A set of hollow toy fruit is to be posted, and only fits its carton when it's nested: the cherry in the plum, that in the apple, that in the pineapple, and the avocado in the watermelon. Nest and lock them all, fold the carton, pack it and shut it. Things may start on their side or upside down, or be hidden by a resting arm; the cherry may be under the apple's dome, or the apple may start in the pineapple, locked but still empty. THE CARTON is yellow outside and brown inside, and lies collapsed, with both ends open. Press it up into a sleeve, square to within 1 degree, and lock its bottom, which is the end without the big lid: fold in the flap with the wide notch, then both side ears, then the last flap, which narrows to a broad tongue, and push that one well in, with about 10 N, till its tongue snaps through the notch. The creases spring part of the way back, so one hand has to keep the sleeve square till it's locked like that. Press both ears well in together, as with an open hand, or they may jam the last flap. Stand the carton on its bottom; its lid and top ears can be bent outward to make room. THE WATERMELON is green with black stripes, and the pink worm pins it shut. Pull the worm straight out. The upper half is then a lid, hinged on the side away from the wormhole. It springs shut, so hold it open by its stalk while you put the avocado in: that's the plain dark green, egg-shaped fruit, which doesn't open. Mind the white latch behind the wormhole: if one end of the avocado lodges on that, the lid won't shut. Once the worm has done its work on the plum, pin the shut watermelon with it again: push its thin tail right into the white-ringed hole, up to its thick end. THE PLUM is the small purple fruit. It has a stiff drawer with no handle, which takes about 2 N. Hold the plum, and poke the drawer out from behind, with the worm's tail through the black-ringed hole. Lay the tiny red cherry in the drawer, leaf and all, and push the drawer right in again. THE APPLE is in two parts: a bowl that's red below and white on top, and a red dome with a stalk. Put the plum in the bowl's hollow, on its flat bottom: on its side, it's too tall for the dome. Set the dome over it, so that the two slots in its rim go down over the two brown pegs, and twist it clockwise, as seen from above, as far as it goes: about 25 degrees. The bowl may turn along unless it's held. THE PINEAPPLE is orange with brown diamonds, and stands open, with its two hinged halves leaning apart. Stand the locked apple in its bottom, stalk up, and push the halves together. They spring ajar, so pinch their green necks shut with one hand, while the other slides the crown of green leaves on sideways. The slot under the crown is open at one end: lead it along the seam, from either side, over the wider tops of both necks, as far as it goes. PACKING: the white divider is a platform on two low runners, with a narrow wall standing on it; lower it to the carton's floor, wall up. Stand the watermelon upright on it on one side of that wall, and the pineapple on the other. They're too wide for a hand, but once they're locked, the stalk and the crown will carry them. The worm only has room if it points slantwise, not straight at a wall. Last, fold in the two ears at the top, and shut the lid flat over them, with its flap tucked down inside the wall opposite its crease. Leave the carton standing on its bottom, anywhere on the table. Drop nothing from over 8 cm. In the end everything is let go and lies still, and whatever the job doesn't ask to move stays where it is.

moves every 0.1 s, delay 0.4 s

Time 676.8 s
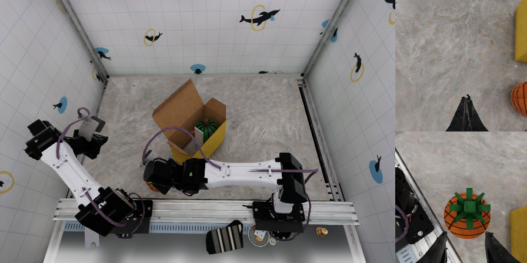C559 R461685319446575538557499582035 L415672347536572559586499450000

L500502499
L500502499
L501502499
L501502499
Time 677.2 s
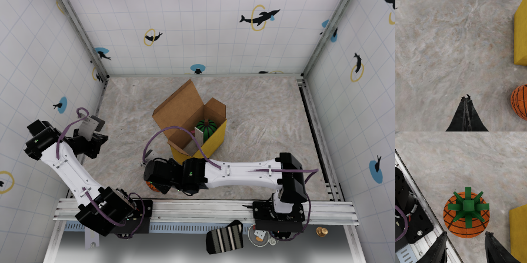C559 R461685319446575538557499582035 L415671348537570561586499449000

L500502499
L500502499
L500503499
L500503499
R494503504501499500495 L500502499
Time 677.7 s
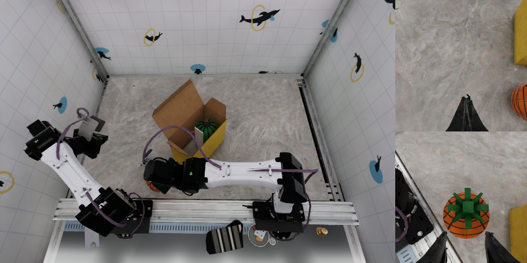C559 R461685319446575538557499582035 L415671348536570561586499449000

R489506508501499501495
R486509511501500501494
R485509512
R485505508501498503500
R486502505501498504500
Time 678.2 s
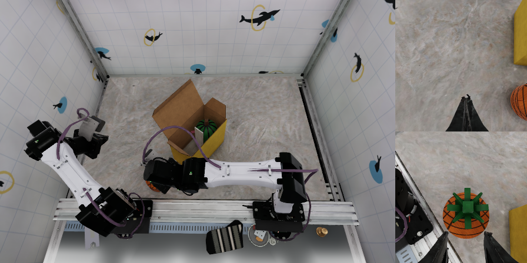C559 R461685319446575538558499582033 L415671348537570561586499449000

R486501503500497504500
R487503502500497503500
R487504502500497502500
R487504502500497502500
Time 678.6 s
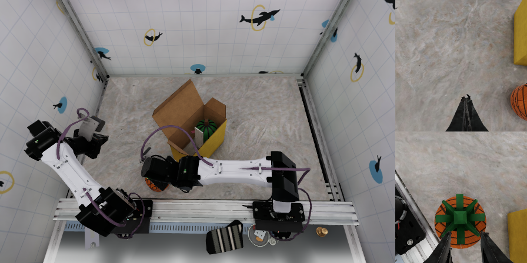C559 R459690324449576540560498580027 L415671348537570561586499449000

R487503502500497503500
R487502502500497503500
R489500501500497503500
R489502500500497502500
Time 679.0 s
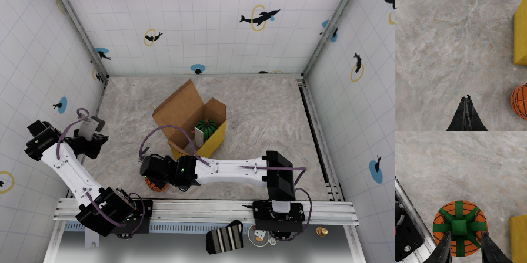C559 R457692325449576540560498580027 L415671348537570561586499449000

R490502500500497502500
R490501500500498502500
R492499500500498502500
R493499499500498502500
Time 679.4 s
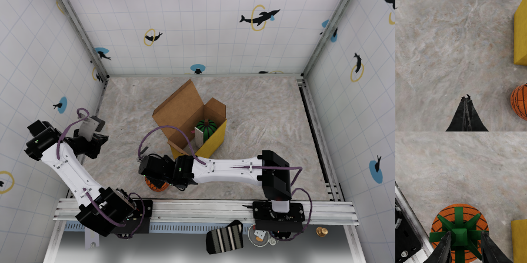C559 R455695327449576540560498580027 L415671348537571561586499449000

R494499499500498502500
R494499499500498502500
R494499499500498502500
R495499499
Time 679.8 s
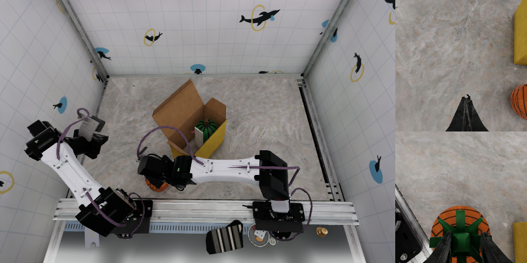C559 R454695327449576540560498580027 L415672348536571561586499449000

R497499499
R498499499
hold
hold
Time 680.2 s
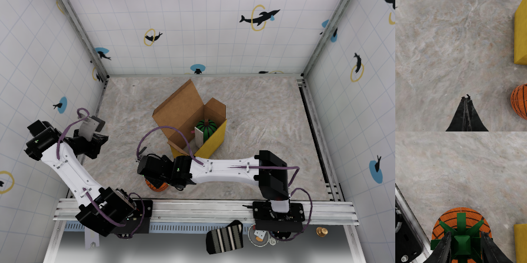C559 R453695327448575540559498581027 L415672348537571560586499449000

hold
hold
R500501500
R500502500
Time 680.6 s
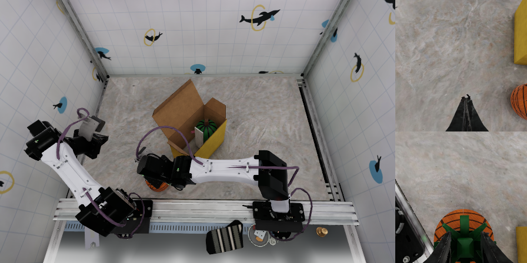C559 R453695327447575539558499581027 L415672348537571560586499449000

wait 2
R501502499500500500486
R501502499500500500486
R501502499500500499493
R502503499
R502503499
R502503499
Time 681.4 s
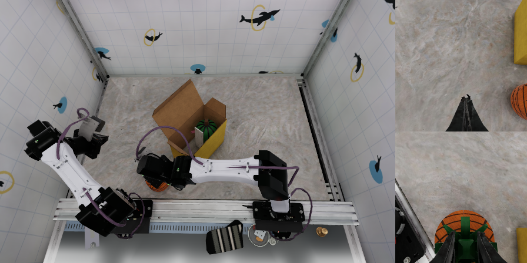C559 R452695327446574539558499581017 L415672348537571560586499449000

R502503499500500499486
R502503500500500499486
R502503500500500499488
R502503500500500499488
R502503500500500499488
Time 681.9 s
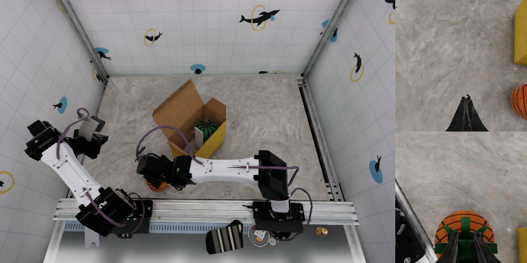C559 R452695327446574539558499581014 L415672348537571560586499449000

R501502499
R501502499
R502502500
R502502500
R501502500
R501502500
R502502500
R502502500
R501502499
R501502500
R502502500
R502502500
R501502500
R501502499
R502502500
R505497499499500497490
R508492499499500496490
R504482499499500498490
R500471500500500500490
R498472500
R495474501500500503490
R492473501501500506490
R491473502501500507490
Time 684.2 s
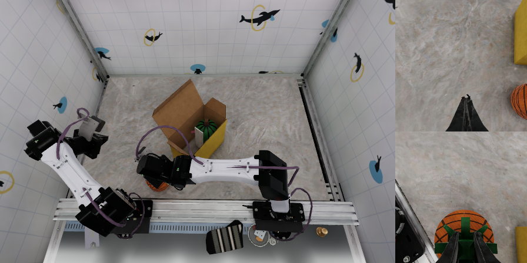C559 R453695327448576539558498581013 L415672348536571560586499449000

R491473502501500507490
R491473502501500507490
R490474502501500507490
R489475502502500508490
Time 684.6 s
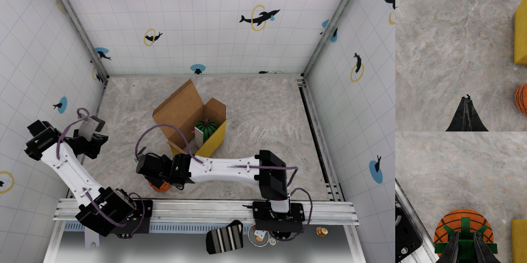C559 R455695326451578538558496581013 L415672348536571560586499449000

R489478503502500509490
R490482503502500508490
R492485503502500507490
R493486502501500506490
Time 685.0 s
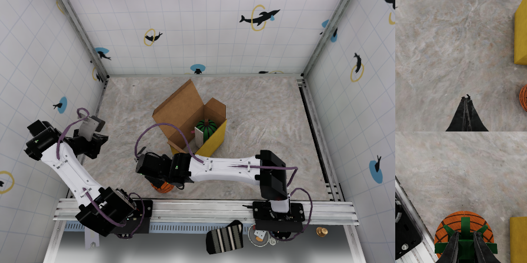C559 R456694326452579538558496582013 L415672348536571560586499449000

R494488502501501505490
R496489502501501504490
R498492501501501503490
R500495501
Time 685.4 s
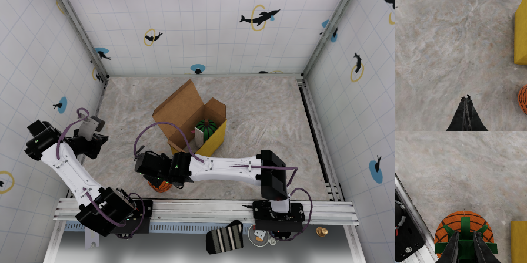C559 R454692326450578538557497582013 L415672348536571560586499449000

R501496501
R502497501
R502497501
R502497501
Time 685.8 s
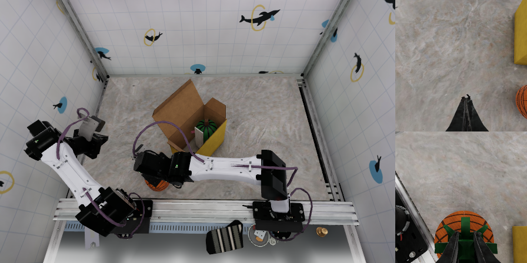C559 R452690326447576538557499582013 L415672348536571560586499449000

R502497501
R502497501
R502497500
R502498500
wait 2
R501502500
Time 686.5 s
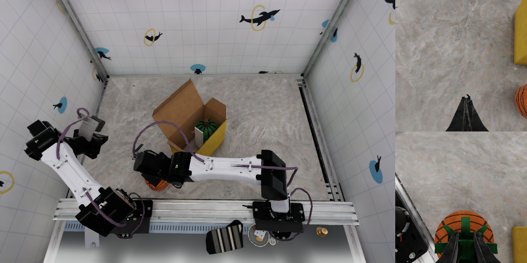C559 R452689327447576539558498582013 L415672348536571560586499449000

R500503499
R500503500
R510502493499497499490
R519500487499495499490
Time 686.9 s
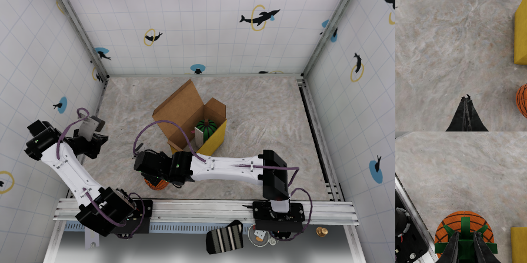C559 R452688327447575539558499582013 L415672348536571560586499449000

R531499482499493499490
R536498480499492498490
R537497478499491498490
R536497476498490498490
R537500474498490496490
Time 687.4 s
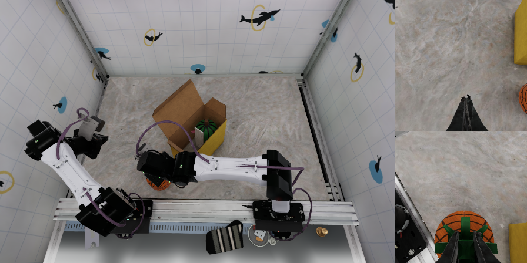C559 R456688326447575539558499582013 L415672348536571560586499449000

R539503474498489494490
R528509479498491493490
R531510481497489491490
R534510482497488490490
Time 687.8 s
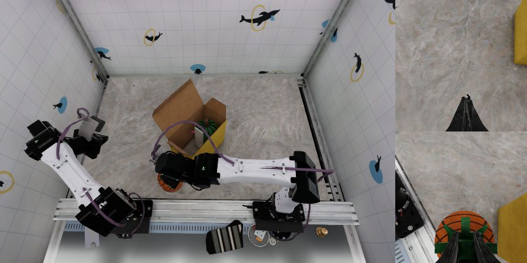C559 R469682322443573538555499584013 L415672348536571560586499449000

R540505485497487490490
R543499489497487491490
R541495492496486492490
R540496496496486491490
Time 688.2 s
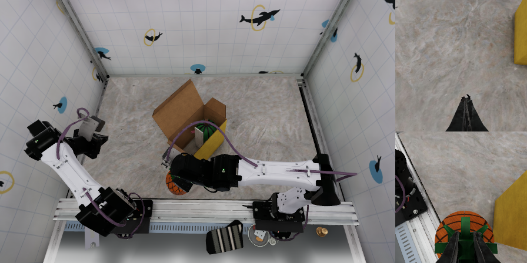C559 R478677318441572535550499587013 L415672348536571560586499449000

R538497496496486490490
R535495495496485491490
R530488496495485493490
R526481498495485495490
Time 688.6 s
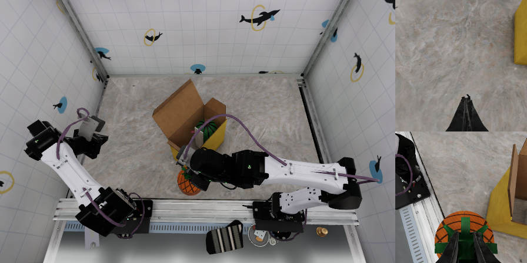C559 R491670317438572530542499591013 L415672348536571560586499449000

R523478499495485497490
R521480499495485496490
R521482499494485496490
R520483499493485496490
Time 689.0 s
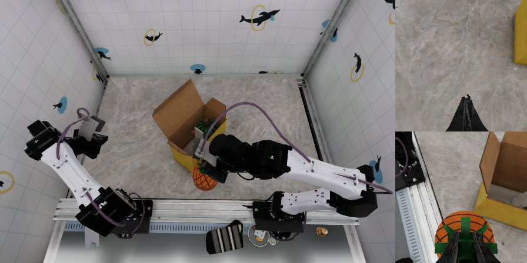C559 R503665320439575526537498593013 L415672348536571560586499449000

R516483503492488496490
R510485507492490495490
R498489507490490494490
R488493505489489493490
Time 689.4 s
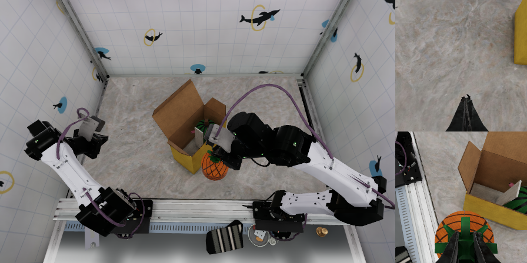C559 R510655325438574525534496594013 L415672348536571560586499449000

R477492506490488495490
R471489508492489498490
R476497504492490499490
R483506498491492499490
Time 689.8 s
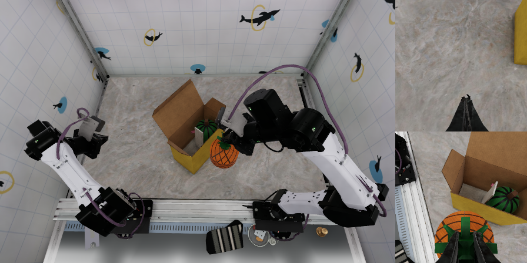C559 R518643332438574527534494594013 L415672348536571560586499449000

R489514493490492497490
R490515492490493497490
R489513493490493498490
R487512494491493499490
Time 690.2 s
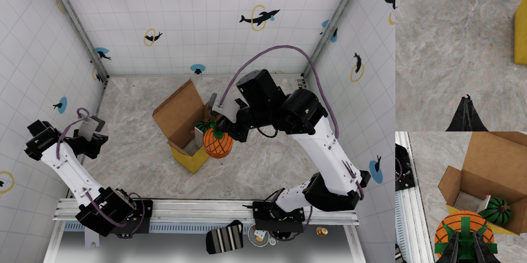C559 R513636337437574526530493595013 L415672348536571560586499449000

R488511495492494499490
R492507494494495500490
R496503494496496501490
R499500494497498501490
